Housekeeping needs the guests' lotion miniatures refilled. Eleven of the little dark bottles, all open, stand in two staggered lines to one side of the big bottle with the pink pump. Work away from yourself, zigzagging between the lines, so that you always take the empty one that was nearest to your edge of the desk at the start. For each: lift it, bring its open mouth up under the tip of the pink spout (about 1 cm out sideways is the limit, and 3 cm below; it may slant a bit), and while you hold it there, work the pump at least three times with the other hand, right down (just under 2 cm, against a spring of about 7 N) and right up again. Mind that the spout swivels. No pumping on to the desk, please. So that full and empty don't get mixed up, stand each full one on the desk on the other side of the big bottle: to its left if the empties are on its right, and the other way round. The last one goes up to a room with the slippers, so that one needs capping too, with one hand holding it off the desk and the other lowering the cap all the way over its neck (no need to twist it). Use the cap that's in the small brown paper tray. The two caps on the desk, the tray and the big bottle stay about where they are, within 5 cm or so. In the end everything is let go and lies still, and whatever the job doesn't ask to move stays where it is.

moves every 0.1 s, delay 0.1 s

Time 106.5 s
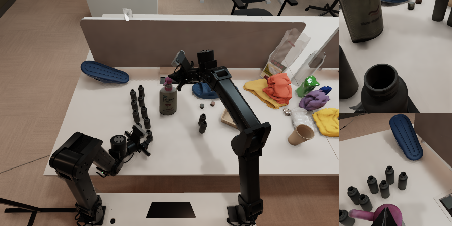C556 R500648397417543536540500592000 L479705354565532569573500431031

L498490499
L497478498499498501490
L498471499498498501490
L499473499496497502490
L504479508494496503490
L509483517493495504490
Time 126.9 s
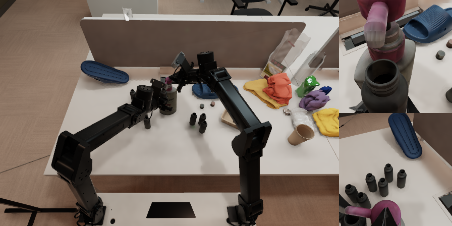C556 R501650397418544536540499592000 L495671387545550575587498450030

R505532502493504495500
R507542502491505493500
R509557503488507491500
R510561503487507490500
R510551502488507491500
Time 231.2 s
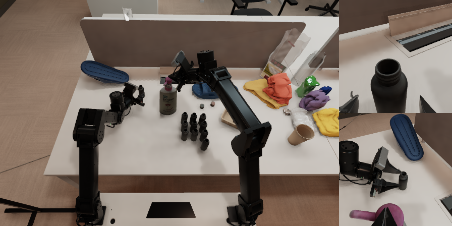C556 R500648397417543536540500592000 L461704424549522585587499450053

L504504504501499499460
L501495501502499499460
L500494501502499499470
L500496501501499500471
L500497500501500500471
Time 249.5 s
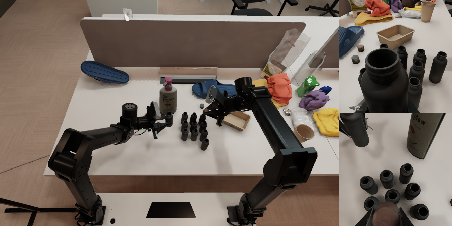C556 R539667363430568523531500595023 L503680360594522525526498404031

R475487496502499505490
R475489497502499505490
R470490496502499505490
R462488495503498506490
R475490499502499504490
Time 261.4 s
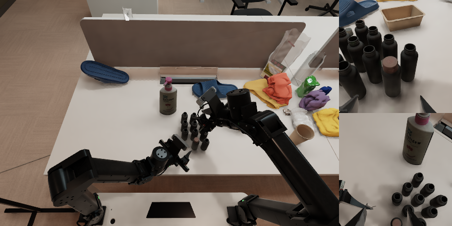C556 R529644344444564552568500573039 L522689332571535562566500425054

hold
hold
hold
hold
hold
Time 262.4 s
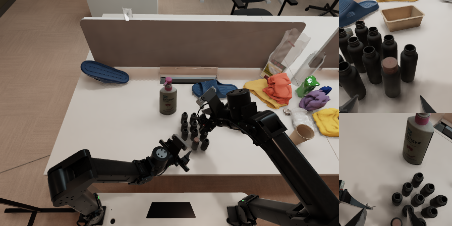C556 R529644344444564552568500573039 L522688332571534562566500425054

done
